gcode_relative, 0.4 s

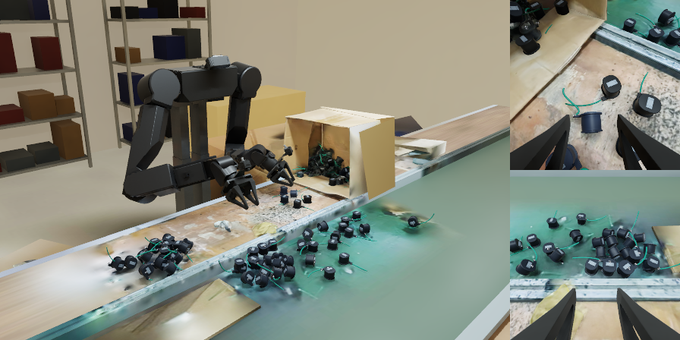R 466 -165 127, 85 0 -53, 0 -100 0, 42. L 321 173 72, 62 47 -62, 59 -81 -3, 48. Camera 1408 -997 700, -70 63 -34, 67 74 0

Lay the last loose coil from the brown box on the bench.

T1 G91 G1 X0.0 Y0.0 Z0.0 A0.0 B0.0 C0.0 S42.2
T2 G91 G1 X-3.9 Y42.6 Z7.8 A-0.4 B-0.5 C3.9 S49.8
